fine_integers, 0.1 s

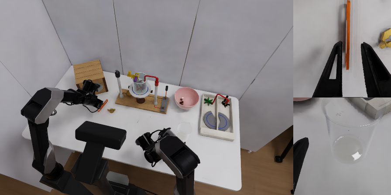R 277 -248 97, 79 -55 -29, -57 -82 0, 97. L 402 223 59, 50 -14 -86, -27 -96 1, 25. Camera -138 -195 965, 57 14 -81, 24 -97 0
27672,-24824,9719,21652,-6832,16099,9696,40240,22252,5872,29255,-3939,8116,2473

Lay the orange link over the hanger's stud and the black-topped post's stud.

27675,-24818,9726,21652,-6834,16090,9756,40063,22341,5573,29317,-3973,7899,2562
